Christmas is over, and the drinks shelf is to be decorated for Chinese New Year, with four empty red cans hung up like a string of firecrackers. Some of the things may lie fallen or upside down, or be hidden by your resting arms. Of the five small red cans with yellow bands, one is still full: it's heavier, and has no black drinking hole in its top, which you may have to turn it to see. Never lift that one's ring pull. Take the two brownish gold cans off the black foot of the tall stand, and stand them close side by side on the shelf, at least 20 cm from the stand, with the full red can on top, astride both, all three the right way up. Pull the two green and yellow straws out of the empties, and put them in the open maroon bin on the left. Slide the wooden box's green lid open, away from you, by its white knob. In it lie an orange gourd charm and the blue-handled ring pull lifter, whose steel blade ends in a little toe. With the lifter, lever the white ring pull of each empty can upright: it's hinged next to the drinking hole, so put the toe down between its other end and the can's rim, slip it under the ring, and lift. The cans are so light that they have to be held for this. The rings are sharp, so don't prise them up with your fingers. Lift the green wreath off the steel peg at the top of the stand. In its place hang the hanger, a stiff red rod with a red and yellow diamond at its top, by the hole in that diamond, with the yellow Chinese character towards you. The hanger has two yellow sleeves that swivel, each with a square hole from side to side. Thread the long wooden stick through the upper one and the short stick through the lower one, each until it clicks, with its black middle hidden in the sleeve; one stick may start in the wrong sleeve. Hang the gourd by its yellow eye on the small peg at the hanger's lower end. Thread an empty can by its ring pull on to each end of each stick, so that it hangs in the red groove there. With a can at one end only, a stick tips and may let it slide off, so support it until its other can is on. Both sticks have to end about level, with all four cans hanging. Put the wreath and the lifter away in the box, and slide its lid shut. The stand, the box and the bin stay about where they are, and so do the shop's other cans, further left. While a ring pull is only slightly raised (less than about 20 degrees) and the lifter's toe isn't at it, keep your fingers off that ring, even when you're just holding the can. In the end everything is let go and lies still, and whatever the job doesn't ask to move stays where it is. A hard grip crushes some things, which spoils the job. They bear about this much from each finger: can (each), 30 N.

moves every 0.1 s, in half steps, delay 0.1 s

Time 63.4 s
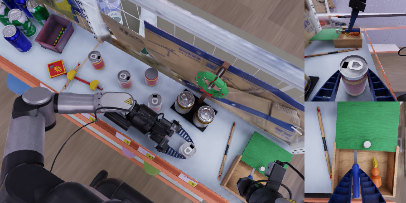C572 R583697241517594530587500450015e556568199 L535699266580523445444499417052e416665296

L500504500500500500534
L499502498500500500534
L499502498500500500524
L500500500502500499505
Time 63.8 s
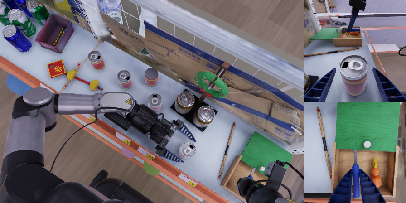C572 R583697241517594530587500450015e556568199 L535699266581522445444499417084e416665295

hold
hold
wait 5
L486496509502496504500e485484505
L459486526509488514500e450444516
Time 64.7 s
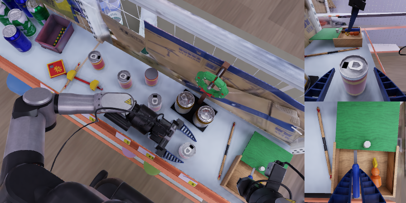C572 R583697241517594530587500450015e556568199 L534699266581523446445500417084e413662296

L437476535511482519500e426412518
L445472524511484513500e438420510
L472488507503494507500e470462503
L492498497
